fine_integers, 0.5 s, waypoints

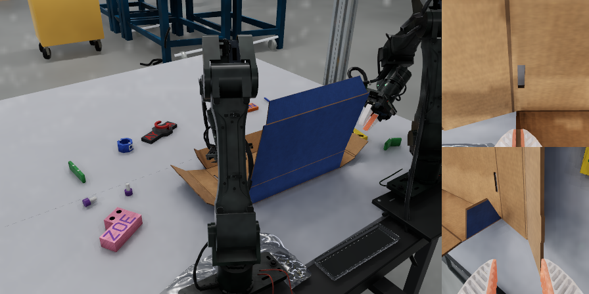R 218 -328 87, -5 74 -67, -8 -67 -74, 27. L 236 111 47, -48 2 -88, -4 -100 0, 3. Camera -404 589 625, 71 -48 -51, -56 -83 0
21783,-32816,8664,-23057,679,975,2729,23556,11100,4707,-30342,678,7736,252

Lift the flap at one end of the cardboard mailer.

21537,-33321,7279,-22237,526,-88,2648,23548,11098,4707,-30344,675,7744,0
